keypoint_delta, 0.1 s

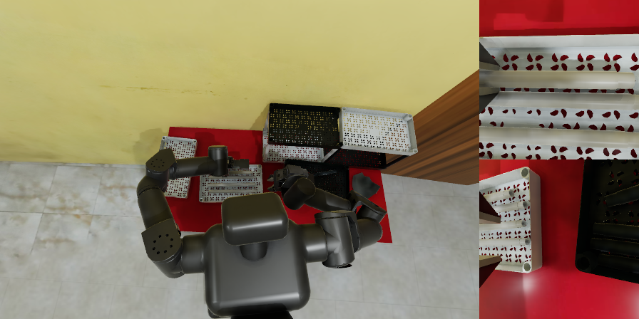R 133 1136 247, -37 93 -1, -1 -1 -100, 34. L -96 1259 339, 0 100 0, 1 0 -100, 17. Camera 1290, -1 95 31, 100 1 0

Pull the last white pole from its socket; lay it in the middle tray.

R503497499500499502500500502 L501505500500500517501500483
